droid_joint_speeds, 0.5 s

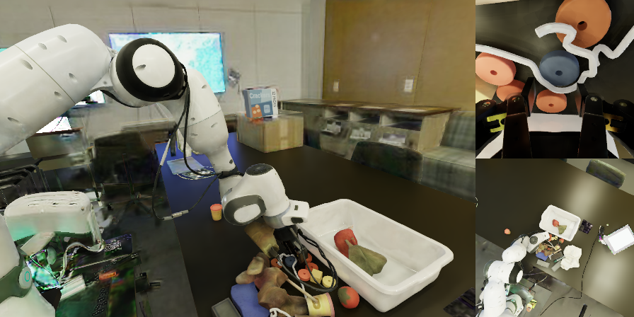R joints 18 59 -8 -104 30 182 -17, 668 58 14, 34 -4 -94, -3 100 -5, 45. Camera 290 -446 557, 35 88 -31, 92 -38 -6

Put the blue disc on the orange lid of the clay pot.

[-0.12, -0.03, 0.11, -0.05, 0.00, 0.04, -0.07, 0.50]
